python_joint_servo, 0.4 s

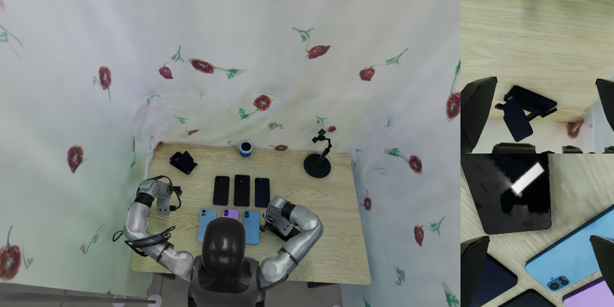R joints -105 -62 105 -9 -82 -58 4, 236 -157 52, 0 -2 -100, -78 62 -1, 81. L joints -115 83 -111 17 45 -59 -25, 301 272 114, 27 3 -96, -10 100 0, 81. Camera -86 -6 1206, 48 3 -87, 9 -100 1
right.servo_j([-1.835, -1.078, 1.828, -0.166, -1.425, -1.020, 0.067])
right.gripper.move(0.081)
left.servo_j([-2.004, 1.456, -1.940, 0.290, 0.784, -1.033, -0.436])
left.gripper.move(0.081)

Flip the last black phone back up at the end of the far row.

right.servo_j([-1.821, -1.145, 1.883, -0.183, -1.670, -0.965, -0.129])
right.gripper.move(0.082)
left.gripper.move(0.082)
